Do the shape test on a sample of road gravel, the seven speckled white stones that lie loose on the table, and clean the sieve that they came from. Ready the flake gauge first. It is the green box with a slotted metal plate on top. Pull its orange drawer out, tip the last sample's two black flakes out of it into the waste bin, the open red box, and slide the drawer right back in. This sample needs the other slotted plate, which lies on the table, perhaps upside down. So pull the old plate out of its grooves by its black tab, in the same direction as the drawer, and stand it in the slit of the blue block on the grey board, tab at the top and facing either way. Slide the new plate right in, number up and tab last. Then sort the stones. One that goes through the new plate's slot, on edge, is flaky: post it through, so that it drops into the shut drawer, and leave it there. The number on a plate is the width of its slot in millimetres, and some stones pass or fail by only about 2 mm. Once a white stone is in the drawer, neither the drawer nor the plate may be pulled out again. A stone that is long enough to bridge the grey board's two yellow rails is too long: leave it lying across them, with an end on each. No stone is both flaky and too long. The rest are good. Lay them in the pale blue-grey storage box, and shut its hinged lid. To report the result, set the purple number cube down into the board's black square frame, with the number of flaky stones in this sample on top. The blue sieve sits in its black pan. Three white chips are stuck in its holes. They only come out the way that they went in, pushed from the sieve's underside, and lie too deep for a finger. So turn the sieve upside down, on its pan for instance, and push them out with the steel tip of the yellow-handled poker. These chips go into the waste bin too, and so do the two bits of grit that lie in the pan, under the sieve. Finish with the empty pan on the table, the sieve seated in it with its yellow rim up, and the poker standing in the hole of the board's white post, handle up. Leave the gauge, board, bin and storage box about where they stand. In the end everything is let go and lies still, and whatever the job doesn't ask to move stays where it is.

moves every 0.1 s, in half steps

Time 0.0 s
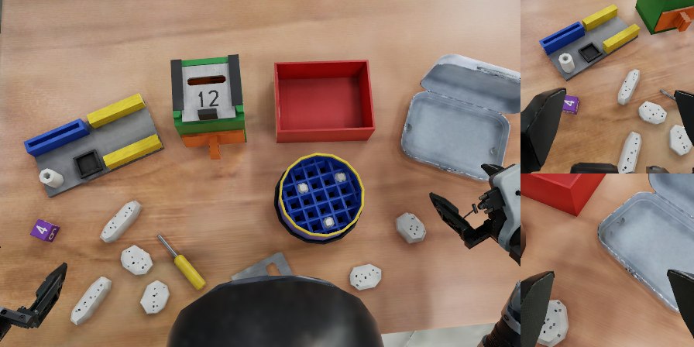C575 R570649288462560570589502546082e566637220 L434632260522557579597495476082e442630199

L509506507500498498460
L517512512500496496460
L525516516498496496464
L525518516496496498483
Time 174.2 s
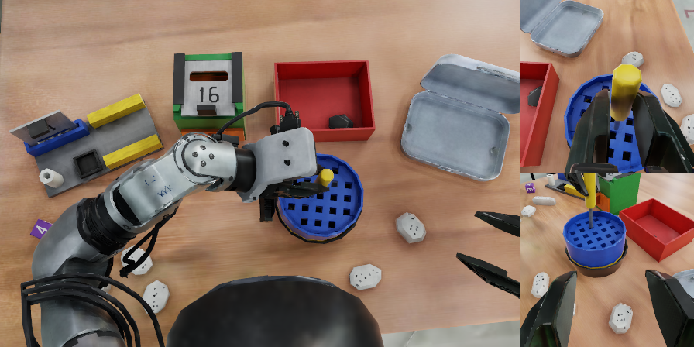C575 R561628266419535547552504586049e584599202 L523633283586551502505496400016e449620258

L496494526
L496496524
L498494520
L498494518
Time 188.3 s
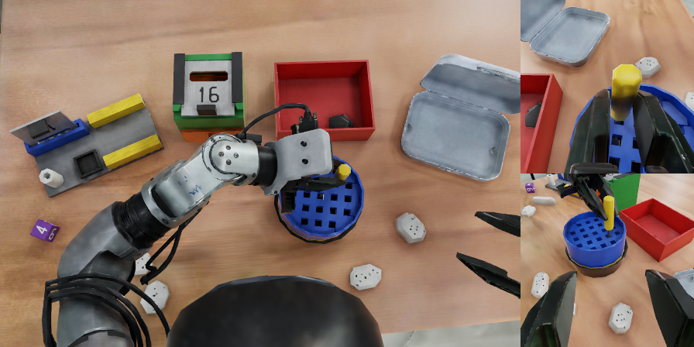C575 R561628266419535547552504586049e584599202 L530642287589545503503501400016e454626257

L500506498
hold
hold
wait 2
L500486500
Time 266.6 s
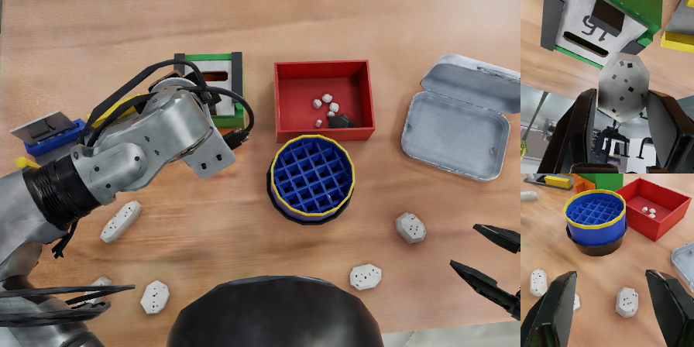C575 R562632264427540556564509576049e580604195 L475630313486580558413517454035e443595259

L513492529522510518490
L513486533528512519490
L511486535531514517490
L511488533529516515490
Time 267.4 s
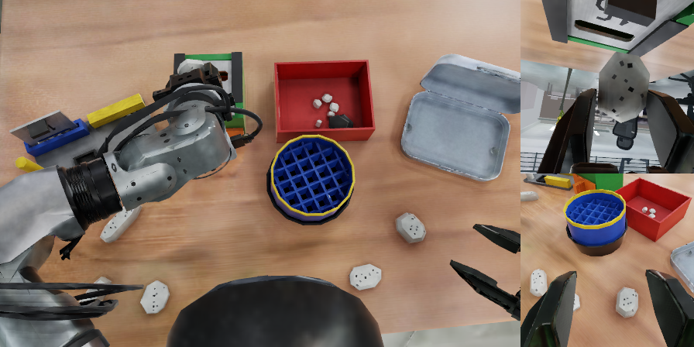C575 R562632264427540556564509576049e580604195 L478632321484562577405511471035e445596261

L510494519521514508490
L510496517517514508490
L509496515517512508490
L509494515518512506490
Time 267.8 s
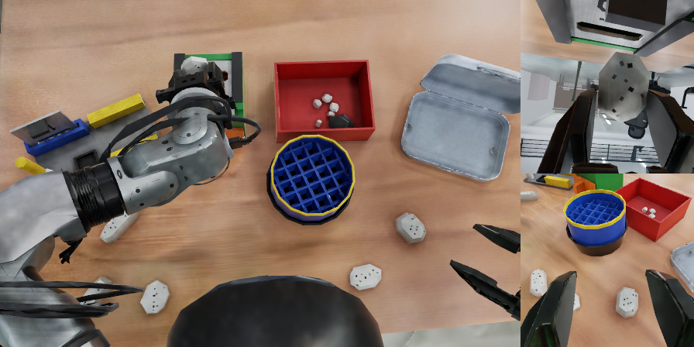C575 R562632264427540556564509576049e580604195 L479633322487556582403510478035e445598261

L511494515518510506490
L511492513516510506490
L509492513514508503490
L507492511512508503490
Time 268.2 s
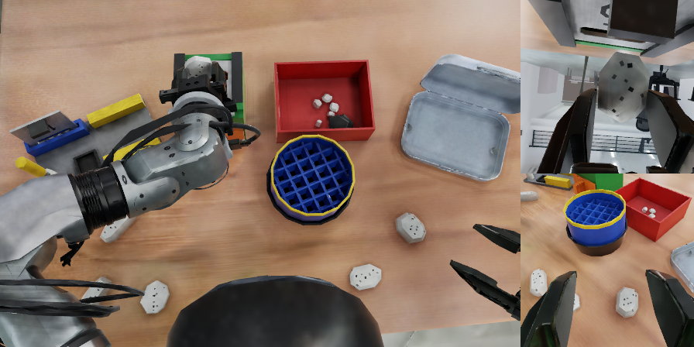C575 R562632264427540556564509576049e580604195 L480634324490551585402509483035e445599261

L507492513512508503490
L507492511514508505490
L507492511514508505490
L509492511514510503490
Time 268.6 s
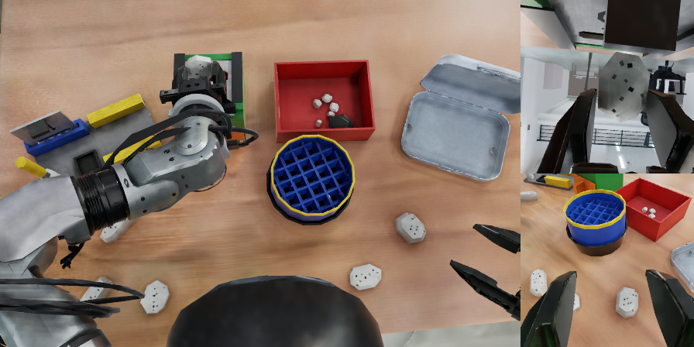C575 R562632264427540556564509576049e580604195 L480635325492548587401508487035e445600261

L509492513514510503490
L509492511514510503490
L507492511514508505490
L509492511514508505490
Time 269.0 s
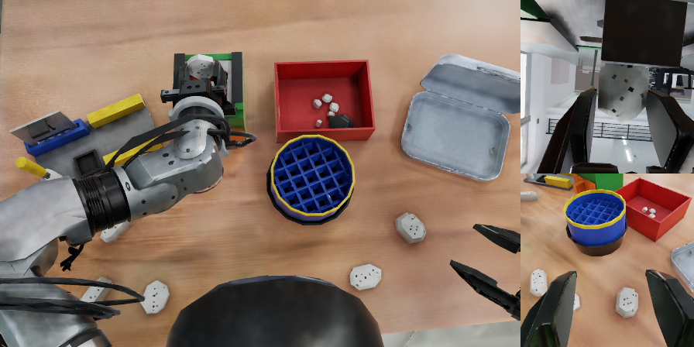C575 R562632264427540556564509576049e580604195 L480636326494544590401506491035e445602261

L509492511512508503490
L509490509510506503490
L507488507508504501490
L508488505506504501490
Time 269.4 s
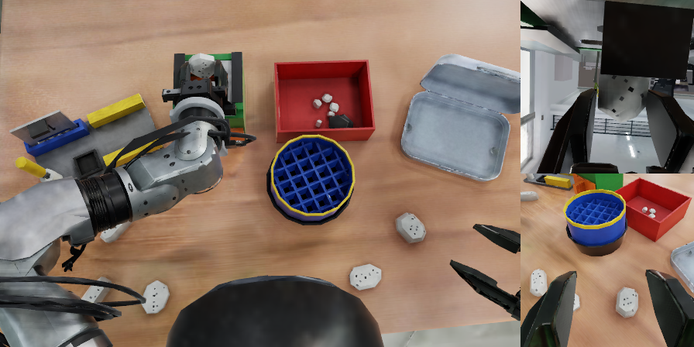C575 R562632264427540556564509576049e580604195 L481637326496542591400506492035e445602261

L506486505506504501490
L506486505506504501490
L504488504
L504492502
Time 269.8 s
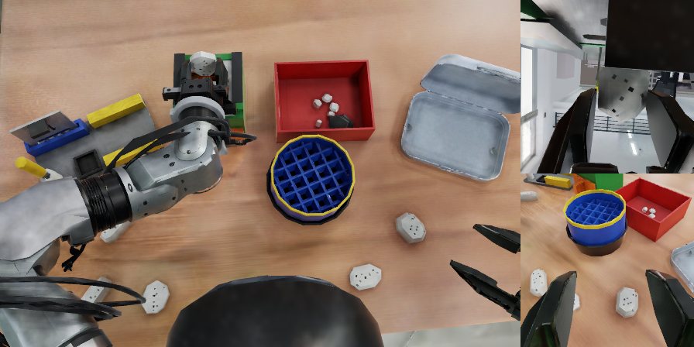C575 R562632264427540556564509576049e580604195 L481636327497540592400506494035e445602261

L502494502
L502496500
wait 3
L498502500
L498506500
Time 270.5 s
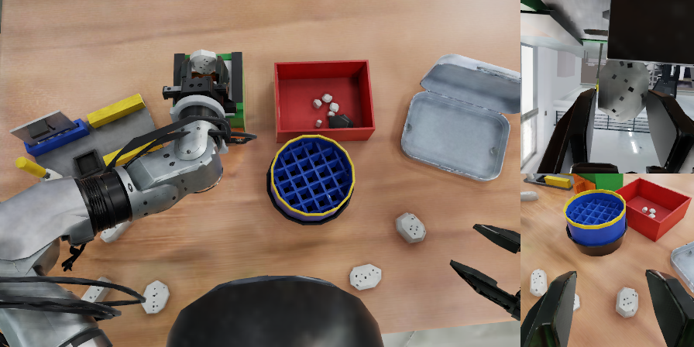C575 R562632264427540556564509576049e580604195 L481635327497539592400506494035e445602261

L498506498
L498510498498498500490
L500512496
L498514496
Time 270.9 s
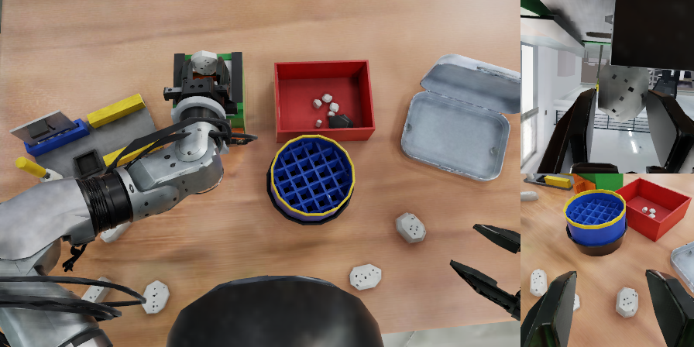C575 R562632264427540556564509576049e580604195 L482636327497539592400506494035e445603261

L498512496
L498508498
L500506498
L500506498
L500506498
L500506498
